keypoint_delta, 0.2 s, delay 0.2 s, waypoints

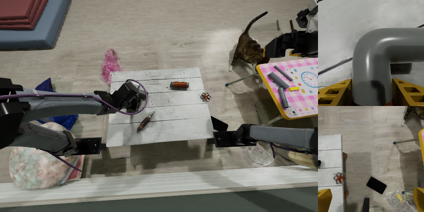R 443 306 321, -1 88 48, 100 -1 3, 93. L -124 601 260, 23 84 49, 94 -5 -34, 43. Camera 615, 2 94 34, 100 -2 0

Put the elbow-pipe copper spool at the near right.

R500500500 L511428493458506509538502479
